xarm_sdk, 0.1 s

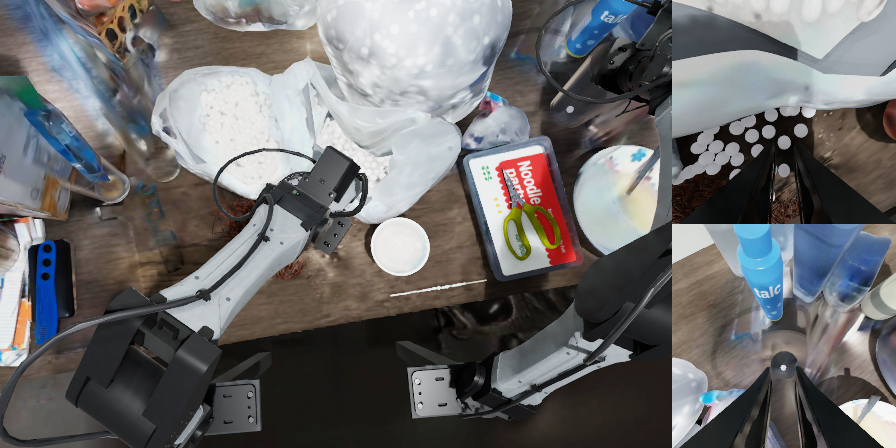R 481 -478 150, 53 -27 -80, -46 -89 0, 26. L 297 1 14, 14 -12 -98, -64 -77 1, 22. Camera 148 -8 762, 19 -2 -98, -7 -100 1
right.set_servo_cartesian([481.1, -478.2, 149.8, -179.8, -36.7, -27.5])
right.set_gripper_position(225)
left.set_servo_cartesian([296.5, 0.8, 14.2, 179.6, -10.6, -39.7])
left.set_gripper_position(190)

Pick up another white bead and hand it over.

right.set_servo_cartesian([484.4, -479.5, 169.6, -179.0, -38.1, -27.9])
right.set_gripper_position(222)
left.set_gripper_position(148)
